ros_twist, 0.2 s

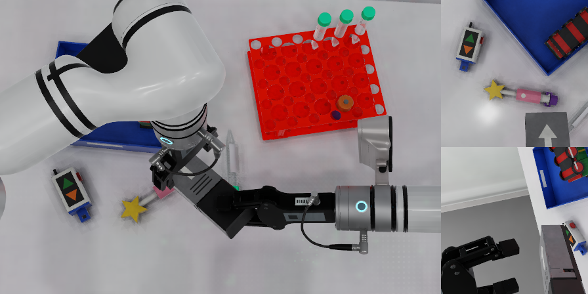R 291 18 197, 3 96 -27, -25 -25 -93, 31. L 347 75 231, -3 1 -100, 72 -69 -3, 62. Camera 172 31 932, 27 0 -96, 0 -100 0

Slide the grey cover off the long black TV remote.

right_twist: {linear: {x: 0.000, y: 0.000, z: 0.000}, angular: {x: 0.00, y: 0.00, z: 0.00}}
right_gripper: {position: 0.000}
left_twist: {linear: {x: -0.005, y: -0.001, z: -0.006}, angular: {x: 0.00, y: 0.00, z: 0.00}}
left_gripper: {position: 0.063}
